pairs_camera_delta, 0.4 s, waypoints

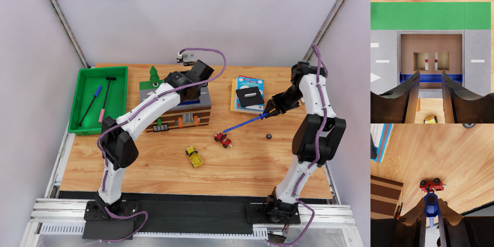R 338 -40 963, -20 43 88, 39 86 -33, 16. L 4 -129 931, -10 -32 94, 99 -11 6, 27. Camera 960, 0 -51 -86

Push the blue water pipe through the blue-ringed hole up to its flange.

R: position x=+4 y=-83 z=+43 rotation rx=+4.8 ry=+1.1 rz=+15.1 grip=-16 | L: grip=+1
